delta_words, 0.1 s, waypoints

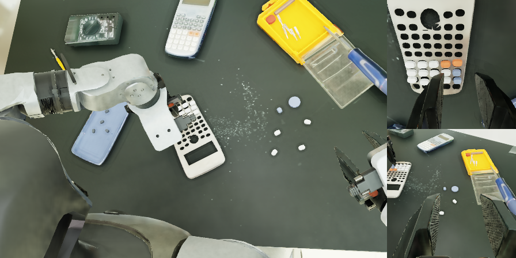R 72 541 160, -42 35 84, 89 1 45, 37. L -226 672 273, -1 100 0, -91 -1 -40, 29. Camera 702, -24 91 34, 97 25 0

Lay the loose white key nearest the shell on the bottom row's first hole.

R left 10 down 10 away 10 tipnear 7 ccw 18 tipright 4 close 15 L left 30 up 30 near 10 tipaway 0 open 42
